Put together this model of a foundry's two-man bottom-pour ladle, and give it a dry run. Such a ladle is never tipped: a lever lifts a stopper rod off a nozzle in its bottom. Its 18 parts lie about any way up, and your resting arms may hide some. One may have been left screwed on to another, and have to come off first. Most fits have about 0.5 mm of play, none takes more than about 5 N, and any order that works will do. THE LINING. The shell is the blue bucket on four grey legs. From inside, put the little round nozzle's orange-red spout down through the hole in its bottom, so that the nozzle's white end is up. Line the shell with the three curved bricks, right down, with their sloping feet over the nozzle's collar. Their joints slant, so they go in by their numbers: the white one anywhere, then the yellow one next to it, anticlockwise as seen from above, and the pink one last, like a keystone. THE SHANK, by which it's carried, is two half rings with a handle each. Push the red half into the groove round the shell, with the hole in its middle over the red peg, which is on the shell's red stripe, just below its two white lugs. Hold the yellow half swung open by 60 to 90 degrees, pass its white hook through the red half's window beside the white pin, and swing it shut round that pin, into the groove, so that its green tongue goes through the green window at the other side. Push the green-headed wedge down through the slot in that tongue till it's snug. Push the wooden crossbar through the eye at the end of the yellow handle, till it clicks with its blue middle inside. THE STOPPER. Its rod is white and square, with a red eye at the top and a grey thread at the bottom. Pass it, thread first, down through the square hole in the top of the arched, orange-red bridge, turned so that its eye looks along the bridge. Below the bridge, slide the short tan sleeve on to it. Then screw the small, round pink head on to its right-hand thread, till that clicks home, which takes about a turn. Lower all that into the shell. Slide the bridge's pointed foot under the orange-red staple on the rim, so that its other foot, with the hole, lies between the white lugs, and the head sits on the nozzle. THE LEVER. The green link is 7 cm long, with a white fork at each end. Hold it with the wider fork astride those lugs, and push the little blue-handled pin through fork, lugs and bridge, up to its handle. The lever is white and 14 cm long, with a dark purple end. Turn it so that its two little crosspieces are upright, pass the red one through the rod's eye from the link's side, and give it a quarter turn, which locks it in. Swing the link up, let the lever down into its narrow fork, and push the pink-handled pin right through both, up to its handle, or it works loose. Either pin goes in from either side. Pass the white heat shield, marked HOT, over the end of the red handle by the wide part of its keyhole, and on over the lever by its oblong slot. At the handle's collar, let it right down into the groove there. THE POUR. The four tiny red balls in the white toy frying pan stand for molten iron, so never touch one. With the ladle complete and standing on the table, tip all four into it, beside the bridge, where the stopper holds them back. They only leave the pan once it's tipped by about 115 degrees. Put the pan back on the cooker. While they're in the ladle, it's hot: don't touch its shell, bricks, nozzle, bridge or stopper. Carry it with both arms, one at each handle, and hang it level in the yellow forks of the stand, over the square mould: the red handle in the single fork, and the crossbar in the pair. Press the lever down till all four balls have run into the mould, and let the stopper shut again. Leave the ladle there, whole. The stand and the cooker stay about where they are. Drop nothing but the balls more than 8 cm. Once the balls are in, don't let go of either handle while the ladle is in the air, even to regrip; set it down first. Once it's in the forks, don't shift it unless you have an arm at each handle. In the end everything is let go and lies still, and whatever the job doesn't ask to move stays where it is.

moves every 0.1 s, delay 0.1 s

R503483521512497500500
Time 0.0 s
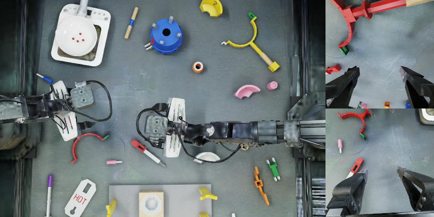C586 R491698252429569512512495599061 L450700260546589502466515593061

R507466541524493499500
R516452554524497497500
R524449559519502496500
R532458543504506495500
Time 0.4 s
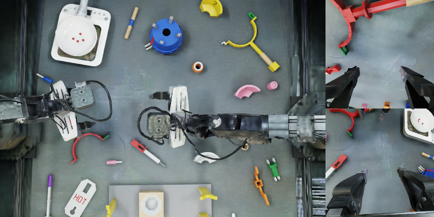C586 R495686268430567526503466594061 L450700260546589502466515593061

R530470521494506496500
R536471509484507495500
R528478503486505496500
R522472489480501501500
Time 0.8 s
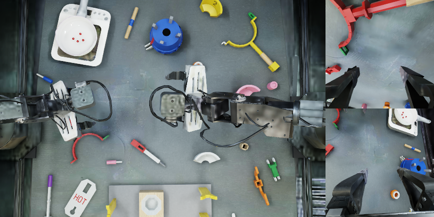C586 R506676274438574524505473596061 L450700260546589502466515593061

R512474482482498504500
R512465469475495507500
R508473476481496506500
R504482487488499505500
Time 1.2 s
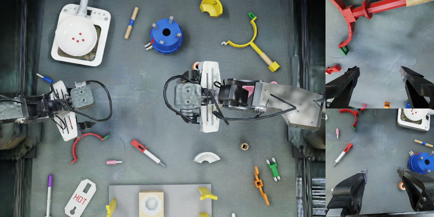C586 R511668266435576503499495600061 L450700260546589502466515593061

R500492496495501503500
R499496499
R499498501
R499498501
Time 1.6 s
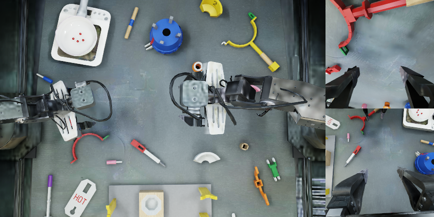C586 R512667265433575500499499600061 L450700260546589502466515593061

R499497502
R499497502
R499498502
R499498501
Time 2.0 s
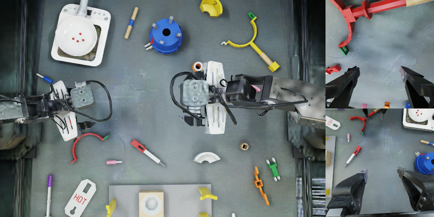C586 R512666265433574500500500600061 L450700260546589502466515593061

hold
hold
R490507524498503489472
R481514548495507477472
R484520569494511471483
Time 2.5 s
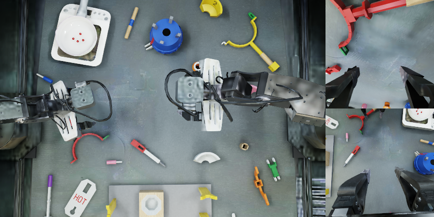C586 R510667269439579500501501600043 L450700260546589502466515593061

R491522574495513470500
R502523574495515470500
R509523572495515471500
R519523570495517472500
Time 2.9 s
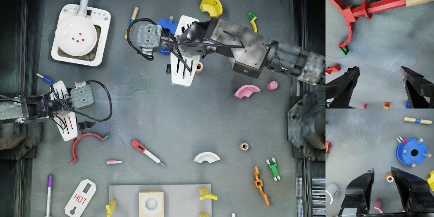C586 R507677297475597502520504598034 L450700260546589502466515593061

R525522569496518472500
R518512545498512482500
R509503521500505492500
R501496504
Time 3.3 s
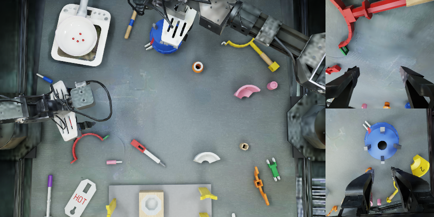C586 R514684315500600500536500593034 L450700260546589502466515593061

R498495498
R498496498
R498496498
R498497498
R499497499
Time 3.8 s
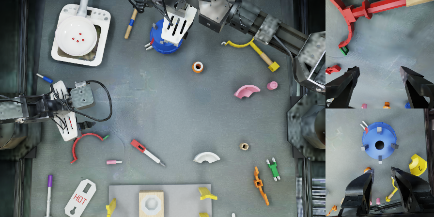C586 R514683315500600501536500593034 L450700260546589502466515593061

R499498499
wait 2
R500505499
R499510498499501500500
R499514498
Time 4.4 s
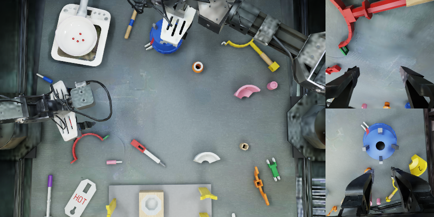C586 R513684315499600501536499593034 L450700260546589502466515593061

R501518497
R502520497
R502519497
R502519497
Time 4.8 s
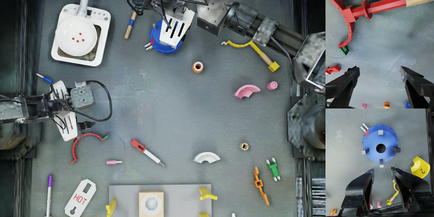C586 R513687315498600501537499593034 L450700260546589502466515593061

R502518498
R502517498
R503517498
R503513497
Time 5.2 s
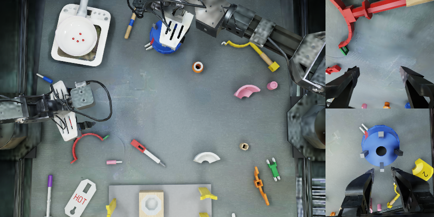C586 R512691315498600501537499593034 L450700260546589502466515593061

R503510497
R502507498
R502506498
R502506498
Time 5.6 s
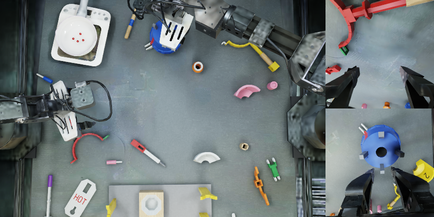C586 R512692315499600501537499593034 L450700260546589502466515593061

R502505498
R502505498
R502503499
R501502499
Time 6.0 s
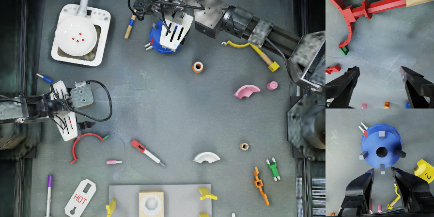C586 R513693314500600500537500593034 L450700260546589502466515593061

hold
hold
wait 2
R500500500500500500467
R500500500500500500467
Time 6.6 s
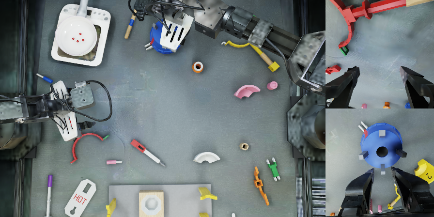C586 R513694314500600500537500593020 L450700260546589502466515593061

R500500500500500500481
R500500500500500500493
R500500500500500500493
R500500500500500500493
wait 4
R500485500
R501469500
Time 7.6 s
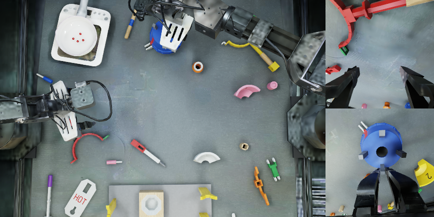C586 R513694314500600500537500593009 L450700260546589502466515593061

R489466509509502507493
R477468519518504516493
R464479522526504527493
R458489519529502533493
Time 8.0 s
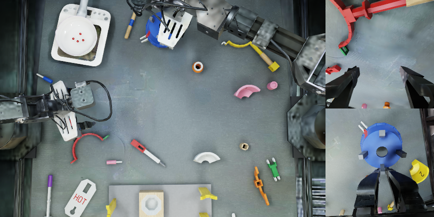C586 R509688317491599511540494591009 L450700260546589502466515593061

R455491506527498539493
R457487494524494542493
R463477475517492545493
R470472461510490546493
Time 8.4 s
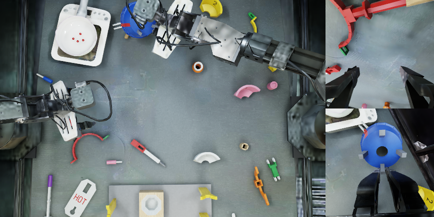C586 R494688317445575537544488589009 L450700260546589502466515593061

R483464448504489547493 L518488513510506490479
R494459440500489547493 L536475525521511481479
R507457434498485542493 L550459526522510472487
R516458433498483537493 L555449521519507467500
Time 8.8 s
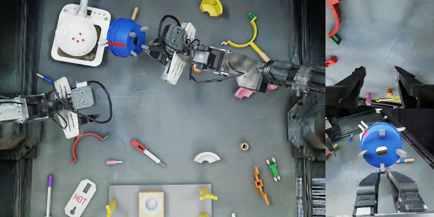C586 R490680299413541529534507594009 L457695265557581510475506597041

R526461434497482533493 L554439516515505464500
R531464434495481530493 L551431514514503463500
R537465436494481527493 L543426510517505464500
R541467438493481524493 L537422507519506464500
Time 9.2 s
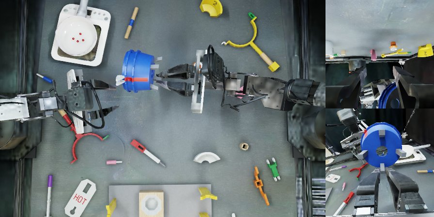C586 R501667274400502504504523597009 L475675270587545518483492598040

R528478460495487515493 L529422493523512466500
R513490481498494507493 L524423482528517468500
R504497496 L515429469530521471500
R502499499 L509433461531523471500
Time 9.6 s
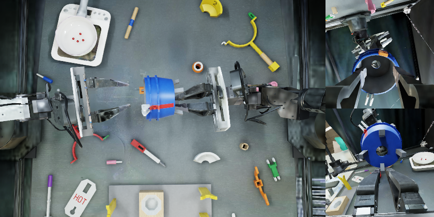C586 R507662264401490493491527596009 L484652265600506507495467594040

L504455473520515481500
L502474488509506490500
L502487499503501496500
L501489501501500497500
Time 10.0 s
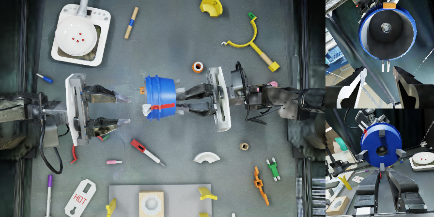C586 R508661264401489493491527596009 L485643258600493493502452588040

L502490502501500497500
L501490502500499497500
L501492502
L500495501
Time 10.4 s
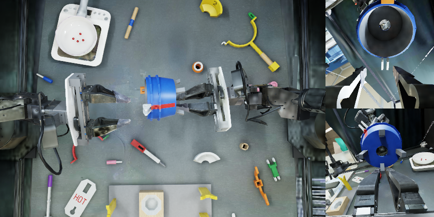C586 R508661264401489494491527596009 L485641258599491494501452588040

L501498500
hold
hold
hold
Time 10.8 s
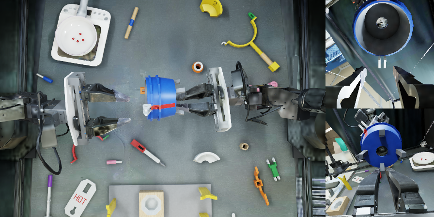C586 R508661264401489493491527596009 L485641259599490494500452588040

hold
L505501502
L511501504500501500500
L514501503
L514500504
L514499502
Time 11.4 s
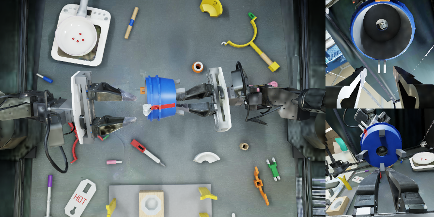C586 R508661264401489493491527596009 L489641259599490493501451587040

L513498501
L512497500
L511497498
L510498497
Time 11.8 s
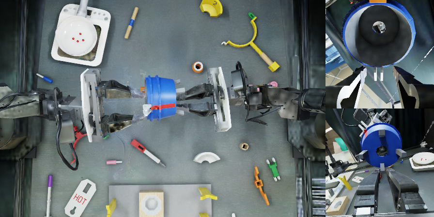C586 R508661264401489493491527596009 L493640260599490494501452588040

L510499497
L508501497
L504502497
R498499502 L502503497
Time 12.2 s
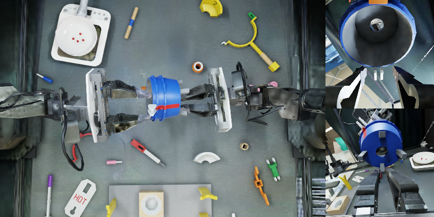C586 R508662264401489493490527596009 L496639260599489494500452588040

R498499501 L502503497
R498498501 L502503497
R498498501 L501503497
R498498502 L501503497
R498498501 L501503497
R498498501 L501503497500501501466
R499498502 L501503497500501501466
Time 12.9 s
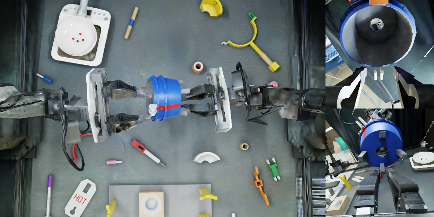C586 R508662264401489493491527596009 L496639260599489494500452588034

R498498501 L501502499500501501478
R499498502 L500503499500500501493
R499498502 L500502499500500501493
R499498502 L500502499500500501493
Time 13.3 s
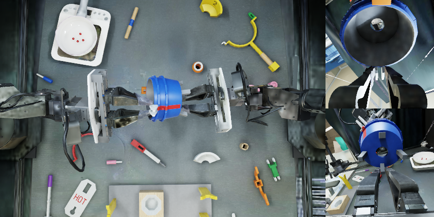C586 R508662263401490493490526596009 L496639260599489493501452588014

R499498502 L500502499
R499498502 L500502499
R499498502
R499498502
R499498502
R499498502
R499498502
R499498502
R499498502 L500501499500501500522
R499498502 L500501499500501500522
R499499501 L500501500500500500516
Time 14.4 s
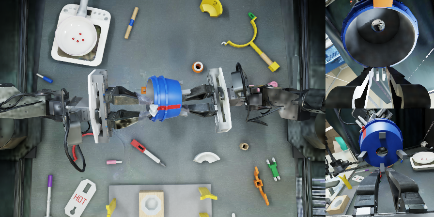C586 R508662263401490493490526596009 L496640260599490493501451587032

R499498502
R499498502 L500500498
R499498502 L500501498
R499498502 L500500498
R499498502 L500500497
R499498502 L500500498
R499498502 L496497497500502503500
R499498502 L493494495500502506500
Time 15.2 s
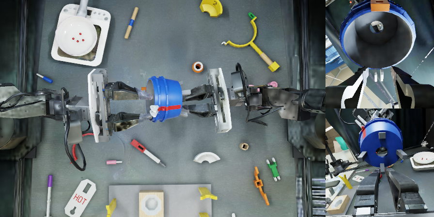C586 R508662263401489493490526596009 L496640260599491493501452588034

R500499502 L489488495500502509500
L486484496501503510500
L490486498501502506500
L494491503502500502500
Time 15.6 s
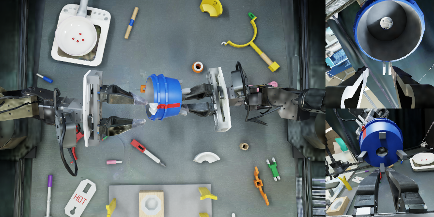C586 R507661264401489493491527596009 L493637257599503489511453588034

L498495504
L499495504
L499495504
L499496503
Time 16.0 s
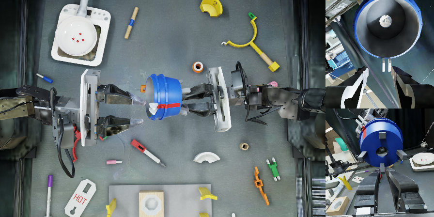C586 R508661264401489493490527596009 L492637257599504489511452587034

L499497503
L499498502
L500498501
hold
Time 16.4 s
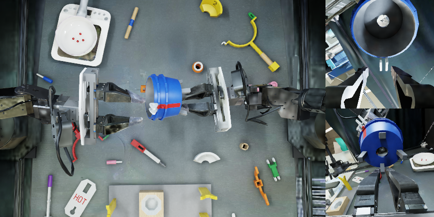C586 R508661264401489493490527596009 L492637258599503490510452587034

hold
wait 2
L505499501500500500495
L510497502500500500495
L513499502
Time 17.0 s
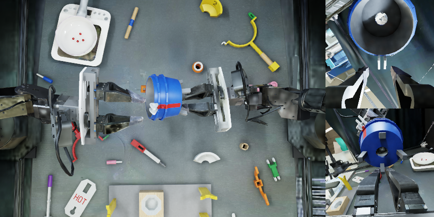C586 R508661264401489493490527596009 L493635258599503490510452587032

L513500502
L511501500
L510501498
L510502497
